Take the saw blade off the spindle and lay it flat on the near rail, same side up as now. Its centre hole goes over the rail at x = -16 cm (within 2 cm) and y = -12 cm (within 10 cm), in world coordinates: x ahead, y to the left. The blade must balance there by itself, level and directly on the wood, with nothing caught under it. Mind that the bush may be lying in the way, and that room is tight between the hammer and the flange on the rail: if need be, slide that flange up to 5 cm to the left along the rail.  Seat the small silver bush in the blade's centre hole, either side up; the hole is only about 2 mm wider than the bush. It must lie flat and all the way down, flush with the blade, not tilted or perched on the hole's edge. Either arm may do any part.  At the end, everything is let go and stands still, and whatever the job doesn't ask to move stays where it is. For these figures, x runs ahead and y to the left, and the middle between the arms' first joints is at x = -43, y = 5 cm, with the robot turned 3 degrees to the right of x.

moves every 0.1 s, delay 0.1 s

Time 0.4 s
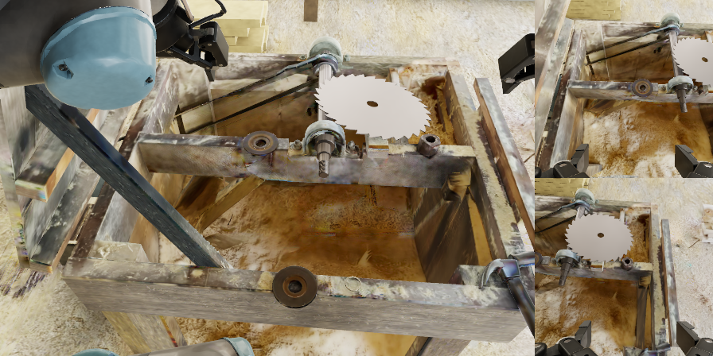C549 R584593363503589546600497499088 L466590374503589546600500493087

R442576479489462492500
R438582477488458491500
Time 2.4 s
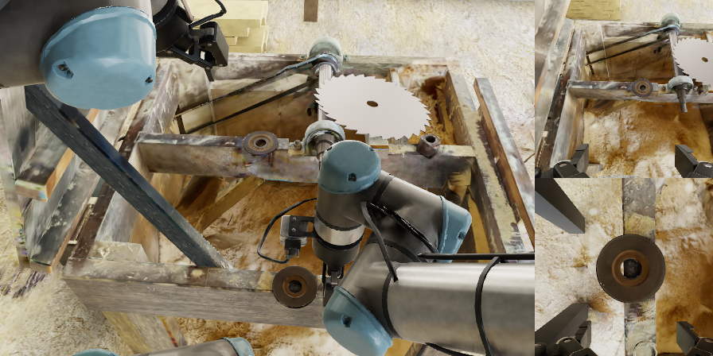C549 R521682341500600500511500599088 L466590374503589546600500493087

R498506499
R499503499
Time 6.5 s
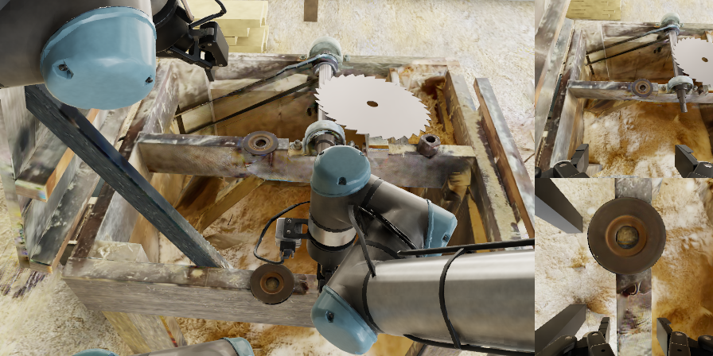C549 R522686343500600500511500599055 L466590374503589546600500493087

R539494500500500500508
R526496499500500500505
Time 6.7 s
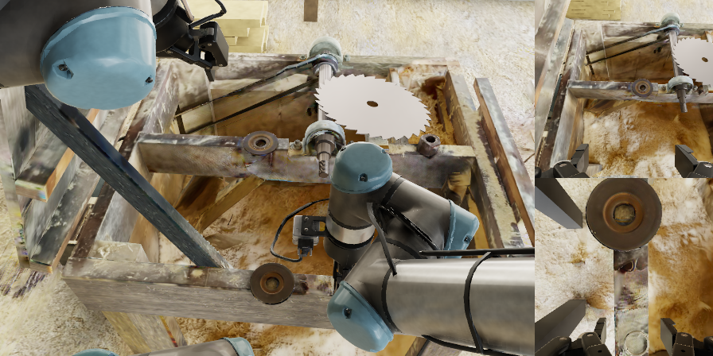C549 R528684343500600500511500599062 L466590374503589546600500493087

R516498499
R509499499
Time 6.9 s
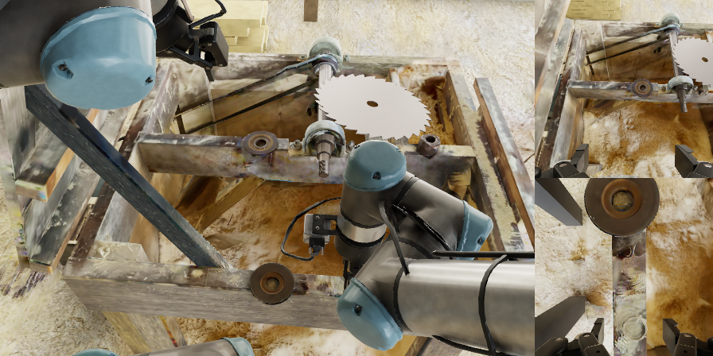C549 R532684343500600500511500599065 L466590374503589546600500493087

R504500499
R502500500
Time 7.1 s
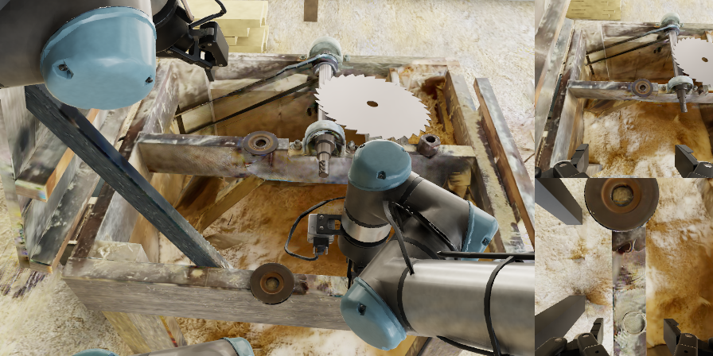C549 R533684343500600500511500599065 L466590374503589546600500493087

hold
hold
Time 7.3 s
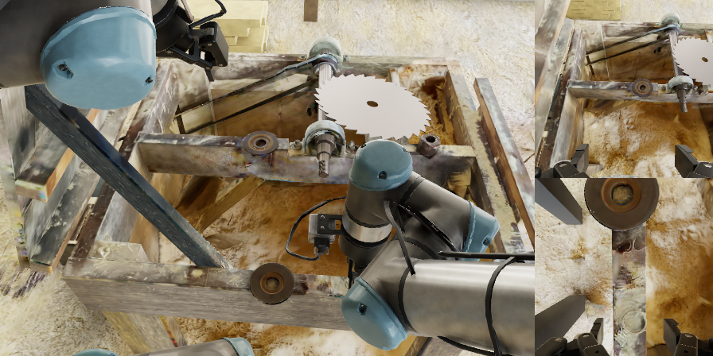C549 R533684343500600500511500599065 L466590374503589546600500493087

hold
R501502500500500500494
R501503500500500500494
R502507501500500500481
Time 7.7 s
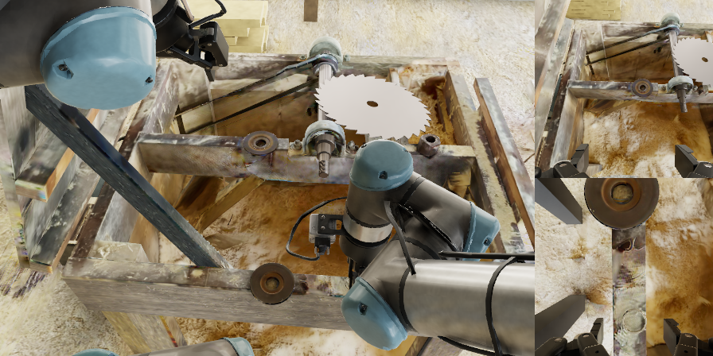C549 R533684343500600500511500599065 L466590374503589546600500493087

R502510502500500500481
R503512503500500500479
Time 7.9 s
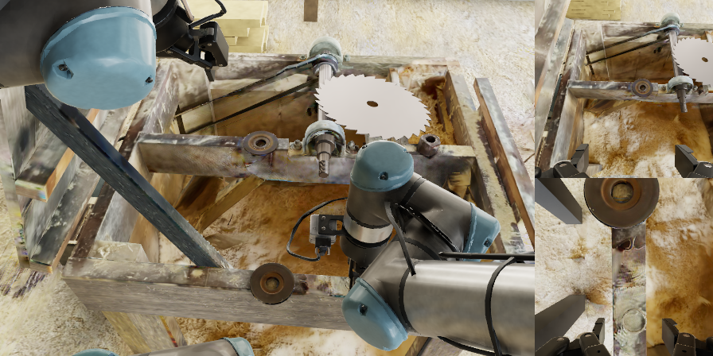C549 R533684343500600500511500599061 L466590374503589546600500493087

R502512503500500500482
R502510502500500500488
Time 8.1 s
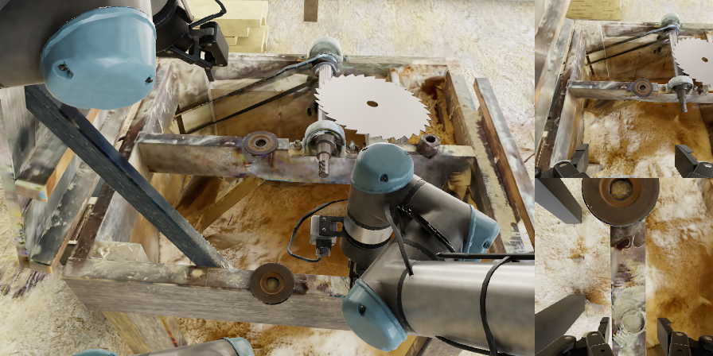C549 R534686344500600500511500599050 L466590374503589546600500493087

R501508501500500500495
R500507501
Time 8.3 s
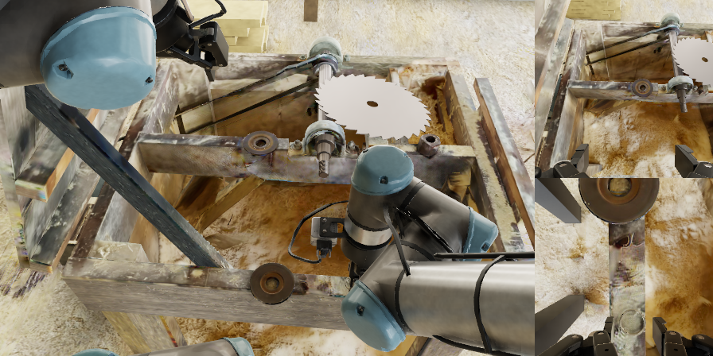C549 R534687344500600500511500599043 L466590374503589546600500493087

R500507500
R500505500
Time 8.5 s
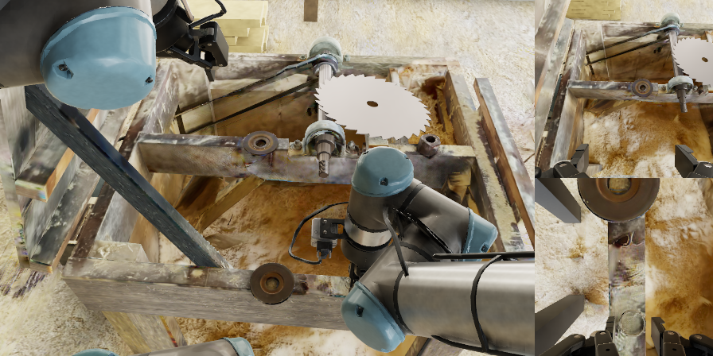C549 R534688344500600500511500599041 L466590374503589546600500493087

R500504500
R500502500500500500476
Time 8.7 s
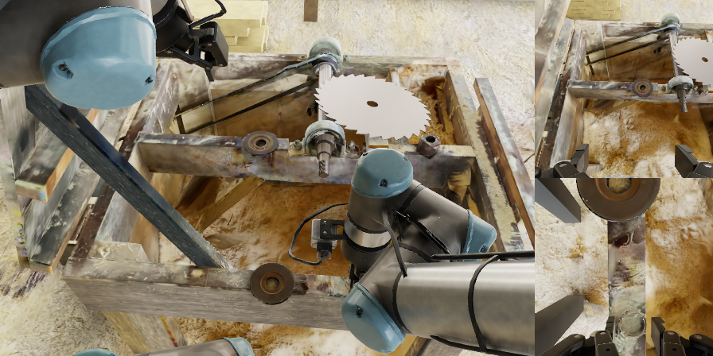C549 R534688344500600500511500599041 L466590374503589546600500493087

R499501500500500500476
R499501501500500500476
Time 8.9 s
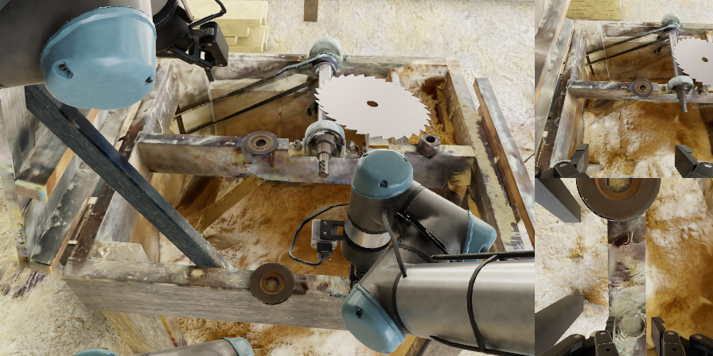C549 R534689344500600500511500599041 L466590374503589546600500493087

R499500501
R499500501500500500484
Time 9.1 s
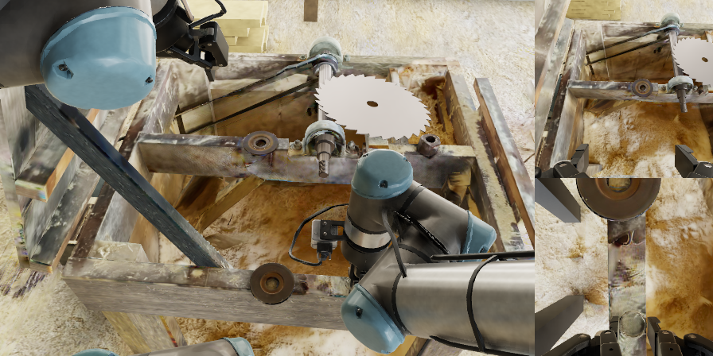C549 R534689344500600500511500599031 L466590374503589546600500493087

R499500500500500500489
R500500500500500500489
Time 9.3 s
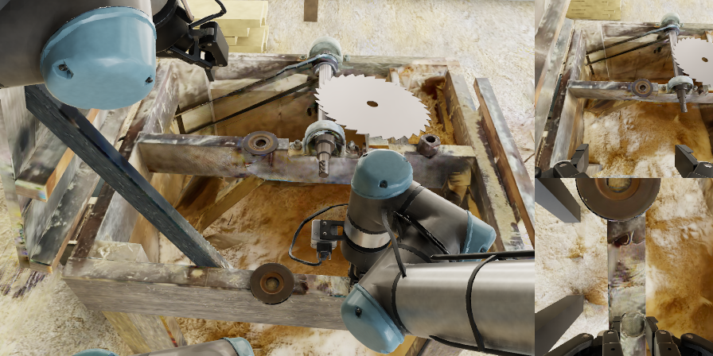C549 R534689344500600500511500599029 L466590374503589546600500493087

R500500500500500500489
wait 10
R500497500
R500494500
R501485500 L505504503501499499500
R502477500 L511507506501498497500
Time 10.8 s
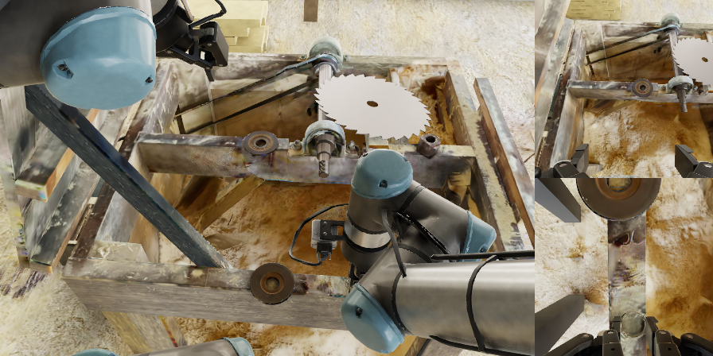C549 R534688344500600500511500599029 L466590374503589546600500493087

R510467499 L525517513502494493494
R519460497 L538527520503492489494
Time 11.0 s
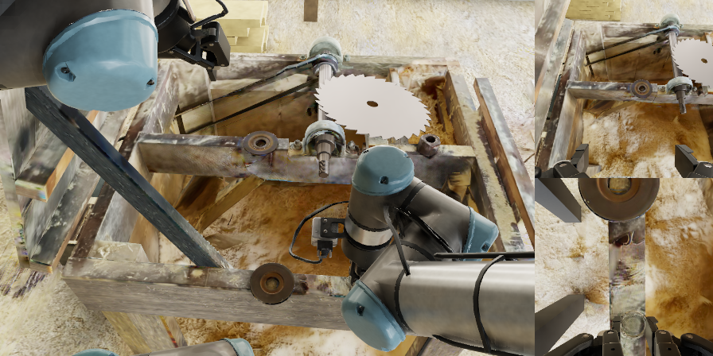C549 R535686344500600500511500599029 L467590374503589546600499494087

R534455494 L555539530505487484488
R547452491 L569548537507484480488
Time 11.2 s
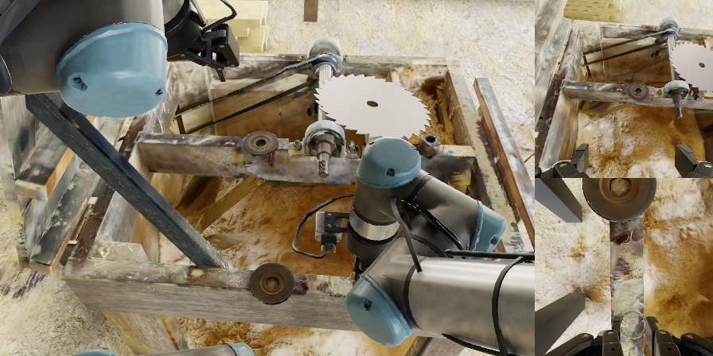C549 R536682344500600500511500599029 L471593377505588547600495497086

R558450489 L580556542508482477484
R565449488 L587560545509481475487
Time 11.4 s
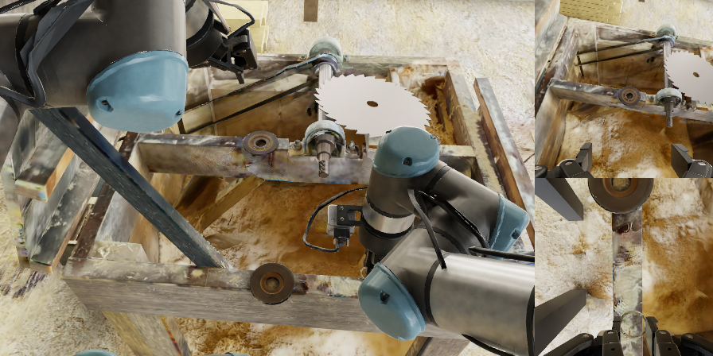C549 R542676343500600500511500599029 L479598381509586550599488503080

R569449487 L591563546509480474483
R571449486 L592564546509480474486
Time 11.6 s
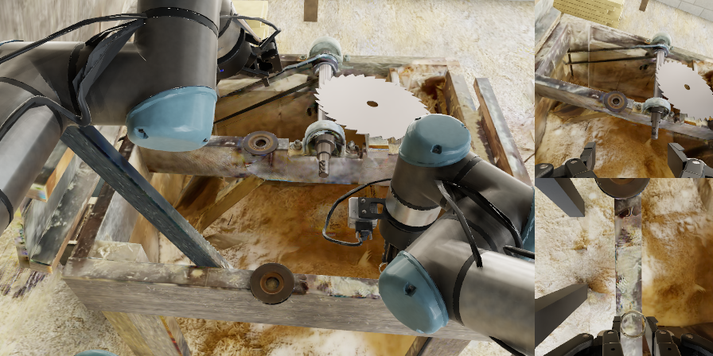C549 R549670341500600500511500599029 L489605387513583554597478510073

R572449485 L590565546509479474483
R573448485 L586566546509479474486
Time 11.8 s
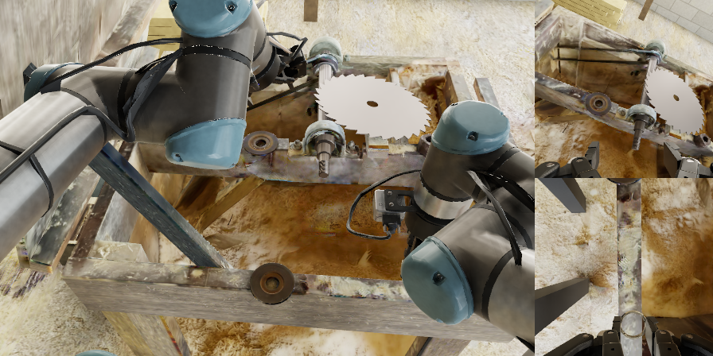C549 R558664340500600500511500599029 L500613393517579559593467517066

R568451486 L579569546509479473482
R564455487 L573571546509480473486
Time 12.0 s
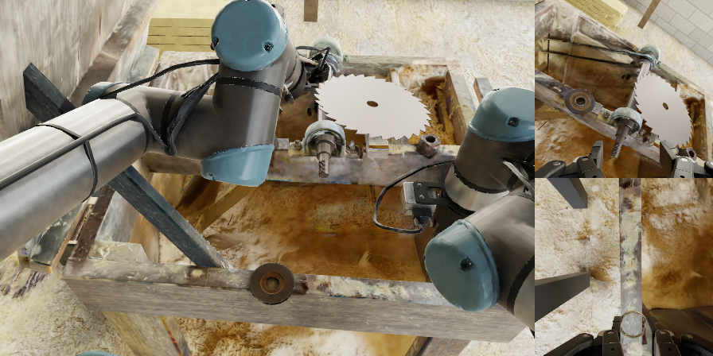C549 R566658338500600500511500599029 L510620399520575563587456524059

R551463489 L566573545509480473482
R540471491 L561574545509480474485
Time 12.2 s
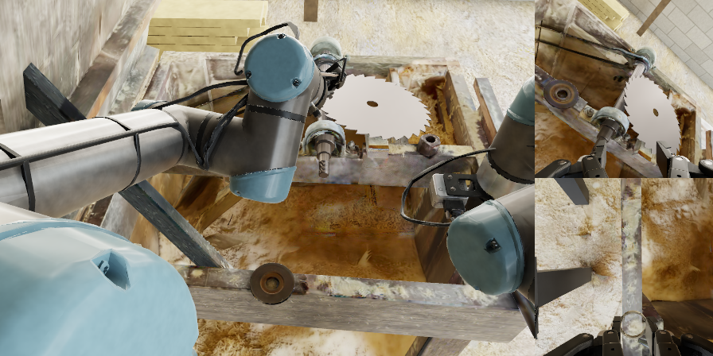C549 R574653337500600500511500599029 L519629405522570568579446529052

R526481494 L557575545509480474482
R515488496 L555575546509480474485
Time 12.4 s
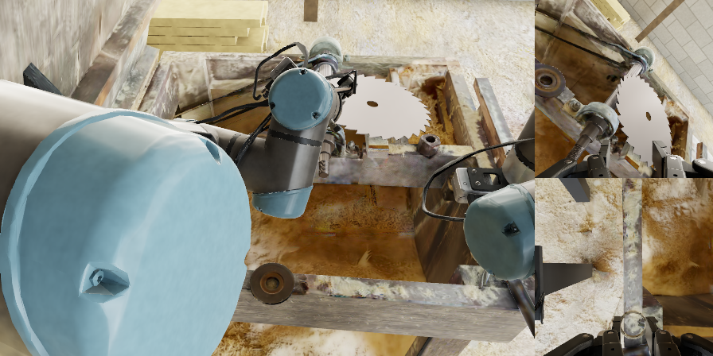C549 R580649336500600500511500599029 L527638410524565572570437533045

R508493498 L551574544509480474483
R504496499 L548573542509480475487
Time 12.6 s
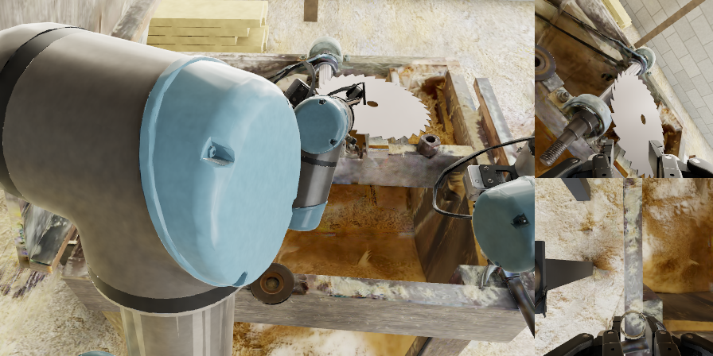C549 R582647335500600500511500599029 L533646416524559577560429536038

R502498500 L540570535509482476488
L533567530508483478492
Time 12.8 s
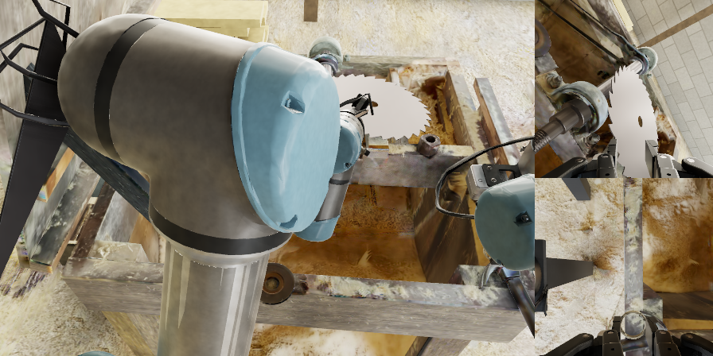C549 R582647335500600500511500599029 L539655421523554581549422538031

L524559522507485481495
L516551516506487483500
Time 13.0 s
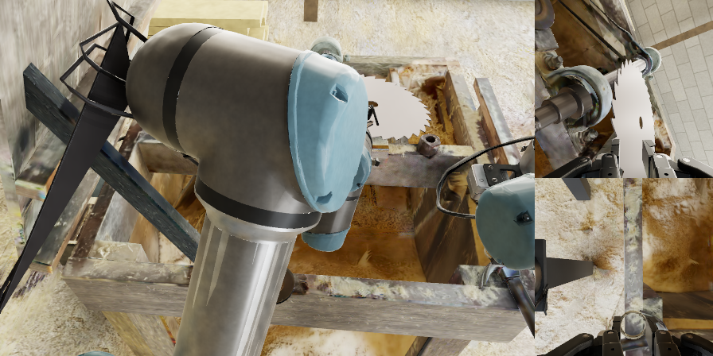C549 R582647335500600500511500599029 L543663425522549584539416538026

L510539510504490487500
L506529506503493490500
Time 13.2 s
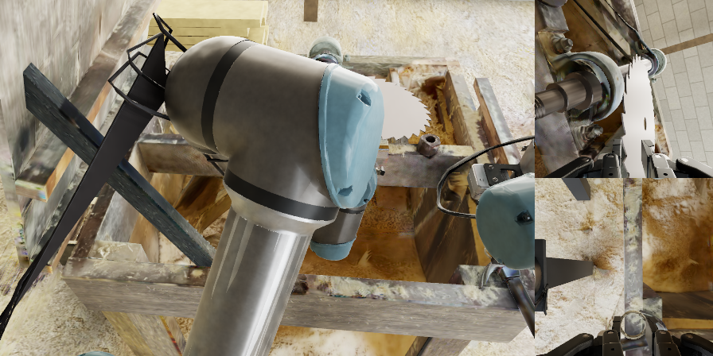C549 R583647335500600500511500599029 L546669428521545587530413538024

L504519504502495494500
L502511502501497496500
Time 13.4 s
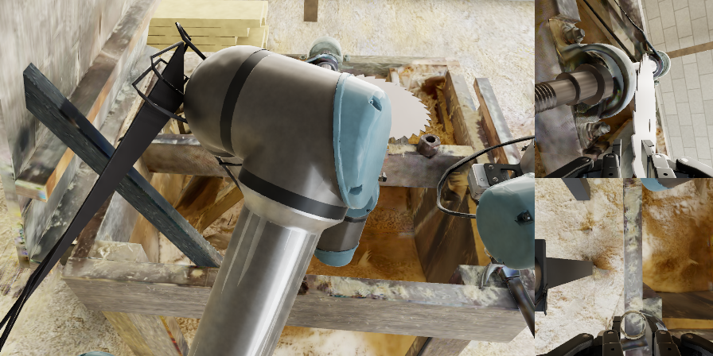C549 R583647335500600500511500599029 L546673428520543588525411538024

L501506501
L501503501
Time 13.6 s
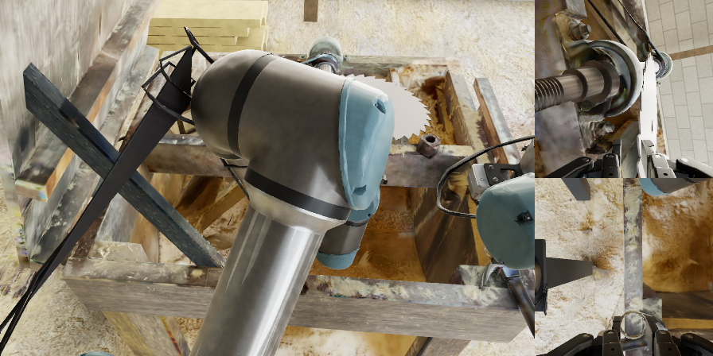C549 R583647335500600500511500599029 L547675429519542589523410538024

hold
hold
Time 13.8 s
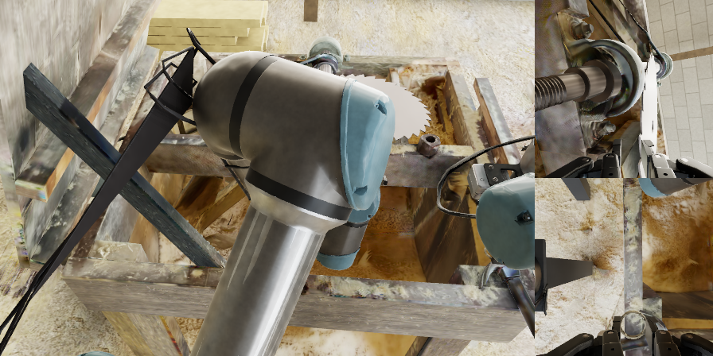C549 R583647335500600500511500599029 L547675429519542589522410538024

hold
hold
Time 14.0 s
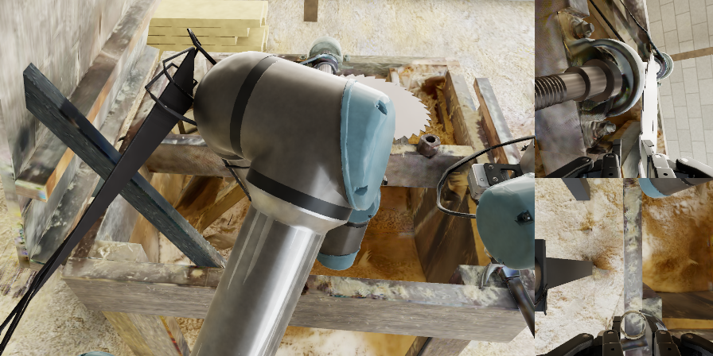C549 R582647335500600500511500599029 L547675429519542589522410538024

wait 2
L501500503501501500500
L502501507
L504502517503501500500
L506502526504501500500
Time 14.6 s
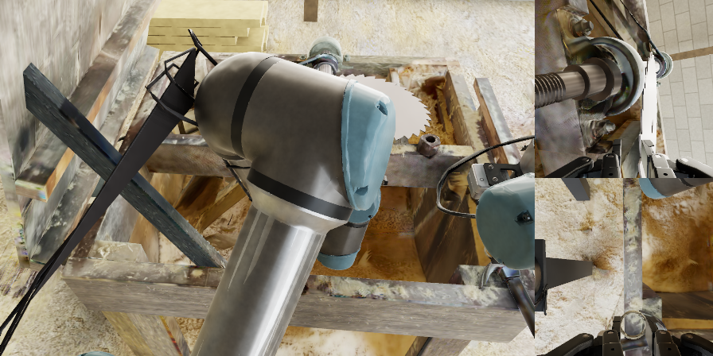C549 R582647335500600500511500599029 L547676430519541589522410537024

L508503534505501499500
L509503539506501499500
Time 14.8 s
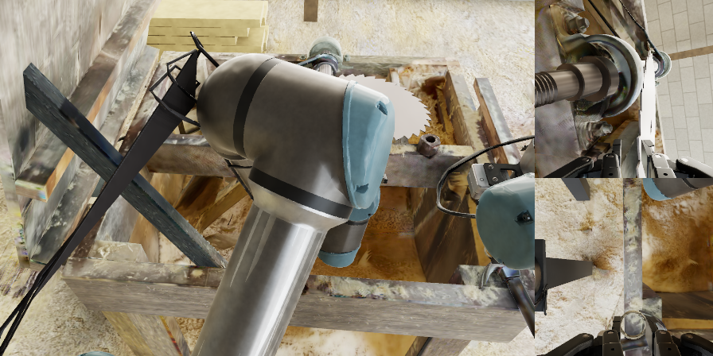C549 R582647335500600500511500599029 L548676432520540590522409536024

L508503537508501498500
L507502533509501498500
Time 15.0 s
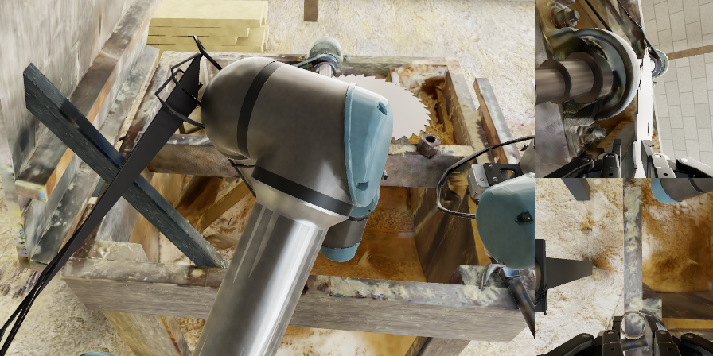C549 R582647335500600500511500599029 L549676436520538590521408534024

L505501524512501497495
L504500517514502496495
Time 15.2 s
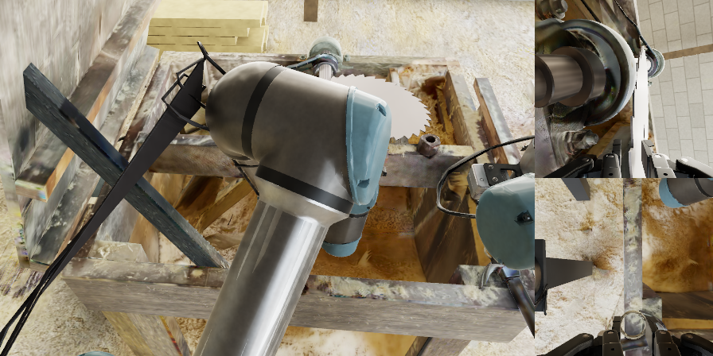C549 R582647335500600500511500599029 L550676441521534592520407530024

L502499511515502496492
L501499508516502496490
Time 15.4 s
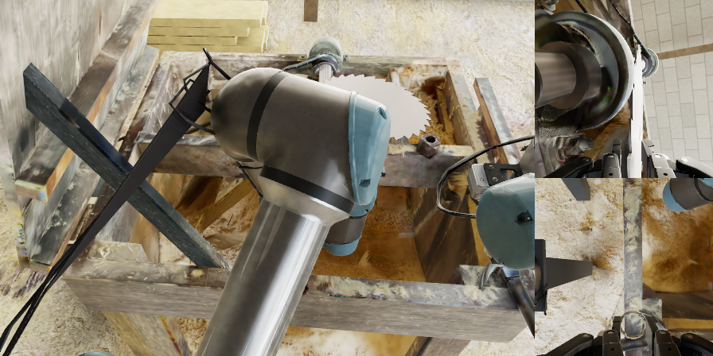C549 R582647335500600500511500599029 L551676443522529593519405525023

L501499505514502496494
L500499503512501497500
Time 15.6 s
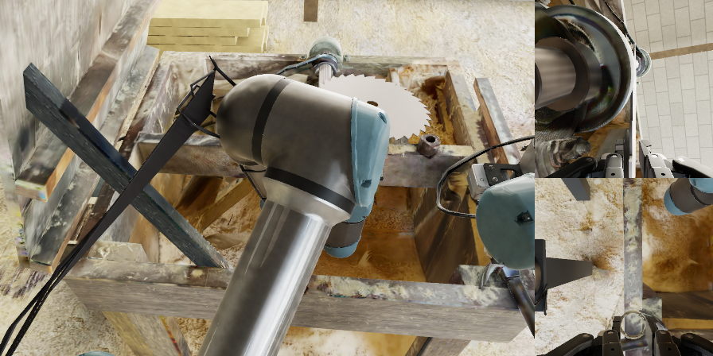C549 R582647335500600500511500599029 L551676444524522595518403518018

L500500502508501498500
L499500501505500499500
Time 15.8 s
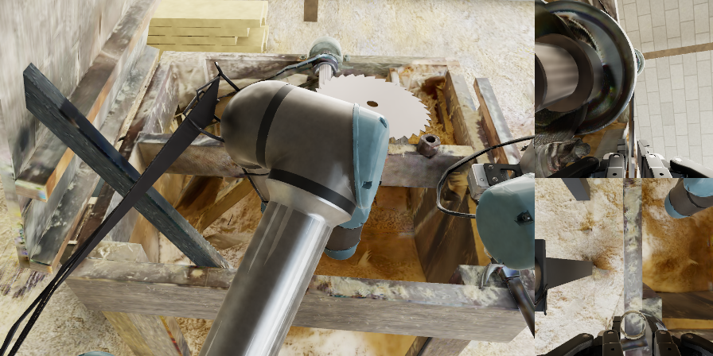C549 R582647335500600500511500599029 L551676445524517596516402513015

L499500501502500500485
L499500501501500500484
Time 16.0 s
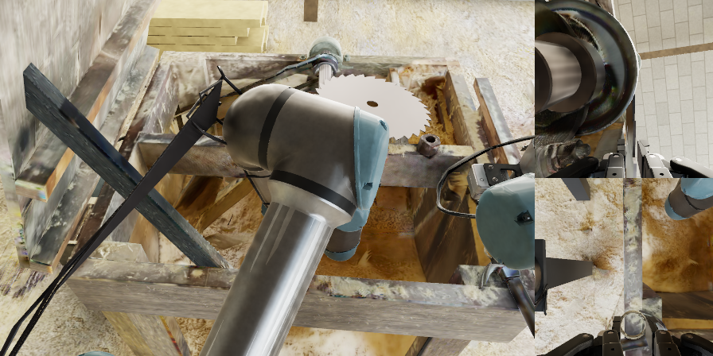C549 R582647335500600500511500599029 L551676445525514596515402510016

L499500501500500500484
hold
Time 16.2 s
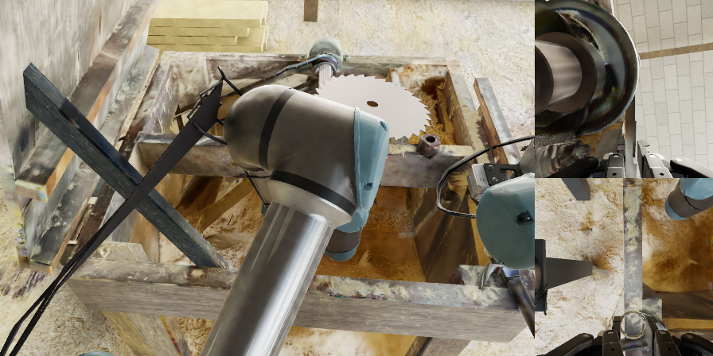C549 R582647335500600500511500599029 L551676445525514596515402510012

L500500500500500500491
L500500500500500500495
